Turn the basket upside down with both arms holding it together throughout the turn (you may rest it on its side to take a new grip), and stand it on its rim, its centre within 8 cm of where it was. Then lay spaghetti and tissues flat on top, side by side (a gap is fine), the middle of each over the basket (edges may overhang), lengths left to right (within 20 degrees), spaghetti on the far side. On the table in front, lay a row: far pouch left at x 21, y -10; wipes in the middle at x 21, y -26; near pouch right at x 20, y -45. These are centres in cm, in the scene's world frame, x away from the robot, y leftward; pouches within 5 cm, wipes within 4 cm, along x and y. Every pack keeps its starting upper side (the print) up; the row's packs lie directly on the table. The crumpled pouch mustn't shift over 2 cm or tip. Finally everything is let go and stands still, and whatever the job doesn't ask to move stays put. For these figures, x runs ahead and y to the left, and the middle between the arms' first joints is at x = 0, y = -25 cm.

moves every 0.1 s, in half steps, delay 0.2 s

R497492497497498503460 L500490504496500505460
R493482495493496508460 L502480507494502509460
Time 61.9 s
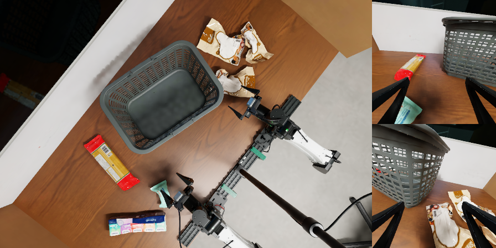C588 R557781286417508554552481583099 L484781194425510566565492575098

R485472490481492514481 L502470516484502518481
R479458483473488524500 L502456522479504526500
R474446474465484529500 L502448529472504532500
R471430471461484534500 L500446528470502538500
R471426471457486537500 L502450529467500541500
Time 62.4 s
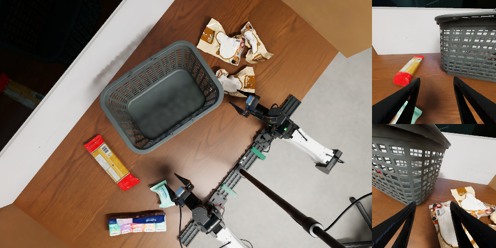C588 R555782285415512551551493586059 L485779198428511568569505572059

R472428474455488538500 L500452528467500541500
R474432474453492537500 L498452527468498543500
R477432476451496537500 L500450528470498544500
R483432478451500537500 L502452527470498544500
R487430484451506537500 L505452526470498544500
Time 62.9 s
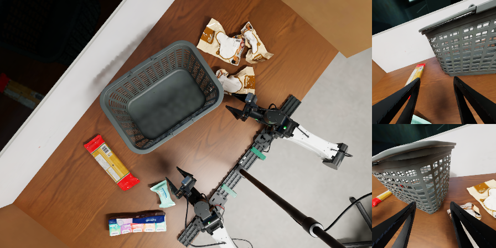C588 R548776279409510541542525587059 L488773207430509570568535564059

R493432484452510539500 L506452524470498544500
R495434485452512539500 L508452524470498544500
R500436489450516538500 L507450526472498545500
R501436492450518538500 L509450527472498545500
R500440494450518538500 L511452528470498542500
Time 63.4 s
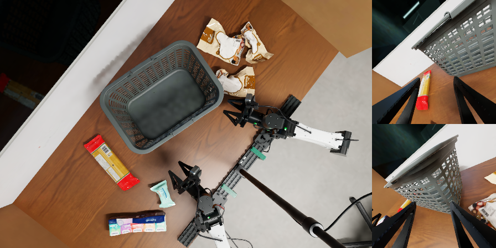C588 R545771273408508538535556575059 L491768214430506571558564551059

R500446494450520538500 L510452530470498542500
R500448496449520538500 L509448532472498543500
R500450496449520538500 L509450532472498543500
R501448498447520537500 L508452533470500542500
R501448498447520535500 L508452535470500542500
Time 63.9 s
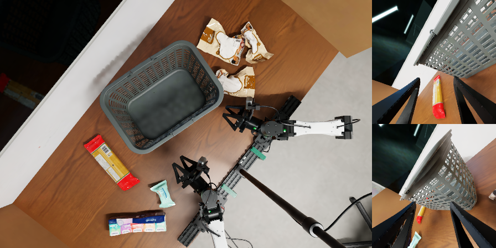C588 R543767268409504542528580553059 L495763221431504573540585533059

R498446499447520537500 L506452539473500541500
R496444499447520537500 L505454543473502541500
R494448500449520536500 L501460541474502539500
R493448502454518534500 L500460539478502534500
R495452502460516531500 L501464537482502529500
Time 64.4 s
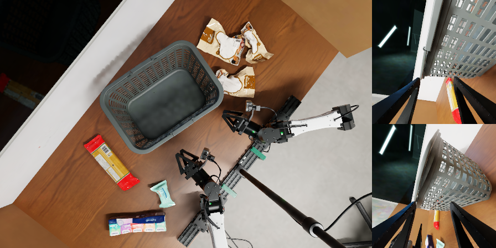C588 R541763265413504548518595525059 L497760230432503573518598512059

R499456504473510526500 L501468524490502520500
R496458505479508522500 L498470521494502515500
R492460503484506519500 L496470520499502513500
R488460502484504518500 L495470524500502511500
R488462504485504516500 L495474524501502509500
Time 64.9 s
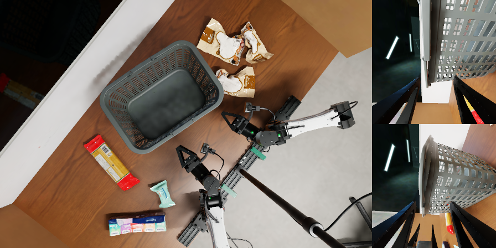C588 R540761266415503553510599509059 L497759234432503574505600501059

R488460504485504516500 L493472523502502507500
R488460504487504516500 L491472522502502507500
R491462505490504515500 L493472517502502505500
R496464505492504514500 L496472511505502504500
R498464506493504512500 L497472507506502502500
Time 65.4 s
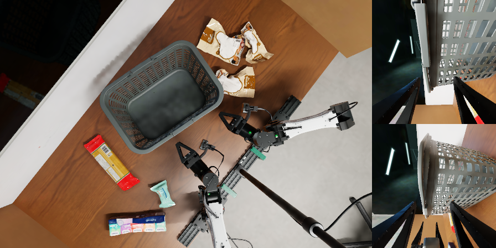C588 R538761265416504554507600503059 L496759238433503574501600496059

R498464506493504512500 L497474507506500500500
R498464506496502511500 L497474507508500501500
R500466504496502511500 L498474506508500501500
R499466504496502511500 L496476505506500500500
R499466502496502509500 L496478505506500500500
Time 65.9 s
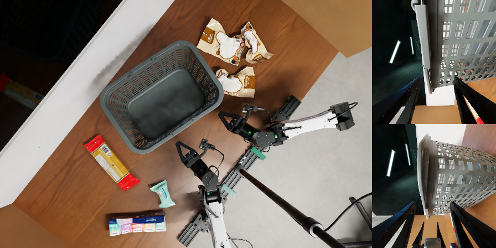C588 R537761266416504554506600502059 L496758238433503574500600496059

R499466502496502509500 L496476505506500500500
R499464504496502511500 L498476506506500500500
R499464504496502511500 L496476505506500500500
R499464502496502511500 L496476505506500500500
R499466502496502509500 L498476506506500500500
R499466502496502509500 L498476506506500500500
R499464504496502511500 L498476506506500500500
R499464504496502511500 L496476505506500500500
R499466502496502511500 L498476506506500500500
R499466502496502509500 L497482503
R499466502496502509500 L497486503
R499464504496502511500 L497486503
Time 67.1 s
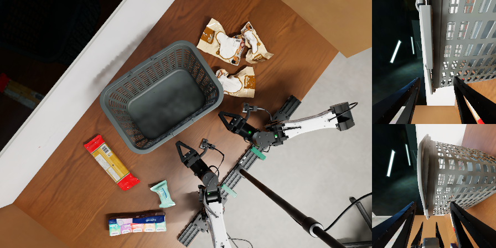C588 R537761266416504554506600502059 L496757238433502574500600497059

R499464502496502511500 L497486503
R499466502496502509500 L497486503
R499466502496502509500 L497486503
R499464502496502511500 L499488504
R499464502496502511500 L499494502
R499466502496502511500
R499464504496502511500
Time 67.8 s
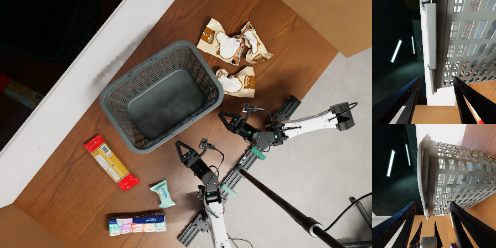C588 R537760266416504554506600502059 L496755239433501574500600499059

R499466502496502509500
R488452508495502513500 L490496513
R479438515493504519500 L480496524503502499500
R463438522495502519500 L473494535
R454446523496500516500 L473496537
R450460523497496512500 L474498539
R449462521498492510500 L475498537
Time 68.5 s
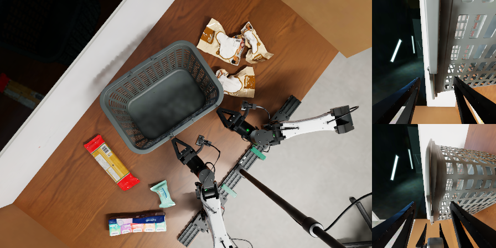C588 R534756270419501559502600501059 L491755243433501574500600499059

R462466509498492510460 L486500525502504501460
R475460497497490512460 L497498514502504501460
R485460494497492512464 L502494507502504501463
R491464496498496510481 L502498505500502500481
R491466496498496510484 L501498503500502500482
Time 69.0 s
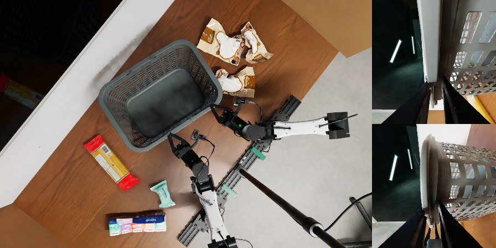C588 R528757273418502558502600500017 L487755247433500575500600499018

R491466496498496510484 L501498503500502500482
R491466496498496510484 L501498503500502500482
R491466496498496510490 L501498503
R491466496498496510490 L501498503
R493468497498496510490 L503498503
R493468497499496508490 L503498503
R500448496499496514490 L507466498509502504490
R506424496501496520490 L509436493517502505490
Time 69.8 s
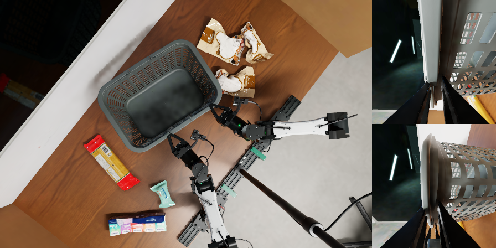C588 R527756273418502557502600500017 L487755247433500574500600500018

R506382490506496517490 L507402483525502501490
R507342483510494517490 L504368474534500496490
R510354487510494519490 L506376479535500499490
R499358487517496511490 L500390478537500493490
R486368486519494501490 L491414479538500485490
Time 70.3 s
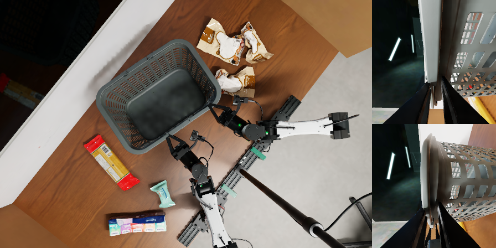C588 R526746272417503555506600502017 L486747245432499573502600504018

R478380485516494498490 L487424478537500482490
R473376481519492497490 L485426477538498481490
R470372477521492495490 L484428476539498477490
R475376477520492497490 L487430478540498481490
R471376471524492494490 L487436478543498478490
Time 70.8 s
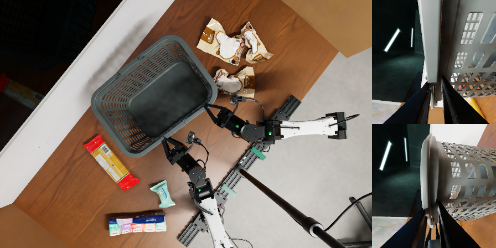C588 R519734271416511553521597514017 L481744243429502571518597515018

R468376468527490491490 L487444480544498475490
R477390471522492498490 L491446484538500481490
R474392468523492496490 L493464484539498477490
R469392464528492489490 L493484486540498470490
R459398456534490485490 L492510488542498465490
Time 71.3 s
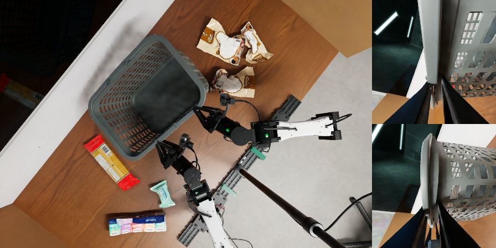C588 R510723267416519551537588528017 L476743240427504568533589530018

R456408453534488485490 L493532491541498462490
R455426450535490482490 L498552495540498460490
R456438448535490482490 L502562501540500458490
R457446444537490482490 L505566504542500459490
R461452441537488482490 L507566503542498459490
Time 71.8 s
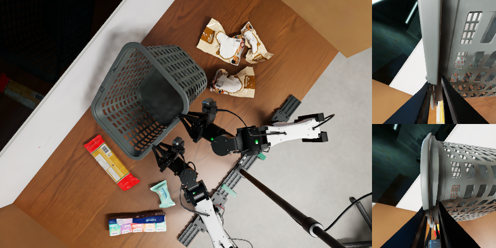C588 R497717260419529551555569548017 L471751236424508564550570550018

R463460440537488482490 L514568508542500459490
R462466438539486483490 L518568509544500459490
R466480435540486481490 L525572514544500459490
R468490434540486479490 L529576518545500457490
R478508442534488484490 L531568521539502466490
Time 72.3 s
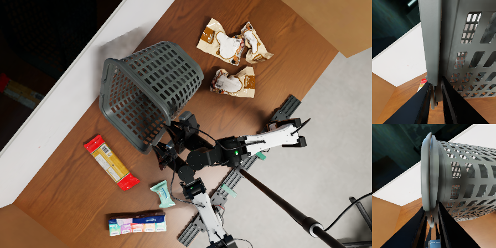C588 R485722252423536553564542565017 L470765236423511562560544567018

R487518452529490488490 L527558519532504474490
R495520459521490491490 L526544517525504480490
R499524463518492492490 L526536517522506483490
R505512465515494495490 L525522514519506486490
R507518472511496494490 L523522511514506486490
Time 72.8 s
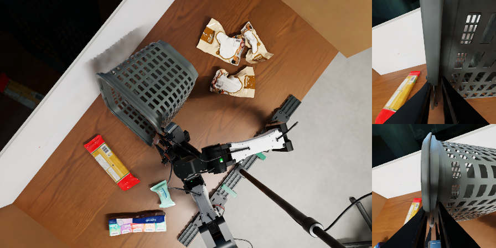C588 R480730247426537556566524572017 L470777237422511561562526574018

R507522477509496493490 L522524509510506487490
R506530479509496493490 L521530506509506488490
R506534479510498491490 L521530506507506488490
R508534484508498490490 L522530504504506489490
R510536487506500490490 L522530504504506491490
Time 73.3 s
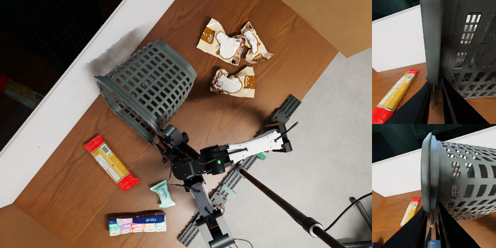C588 R479733246426536556565520573017 L470779238421511561562522576018

R509540488506500490490 L520534504502506490490
R508544490504500489490 L521536502500506489490
R508546490504500489490 L520536499500506489490
R510544491504500489490 L520534499499506491490
R510544491504500489490 L520532499499506491490
